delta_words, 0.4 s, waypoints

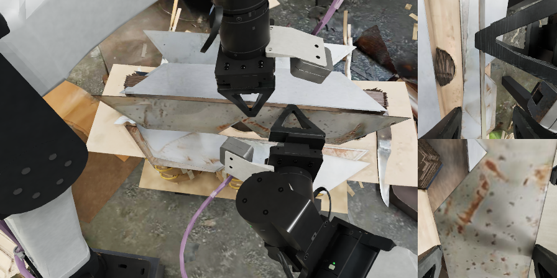R 89 420 191, 11 29 95, 4 -96 29, 75. L 33 363 219, 12 96 -24, -12 -23 -97, 41. Camera 542, -7 92 39, 100 8 0

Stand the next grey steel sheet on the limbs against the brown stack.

R right 5 down 2 away 7 tipaway 2 cw 1 close 11 L right 5 down 1 away 15 tipaway 3 cw 1 tipright 2 open 1
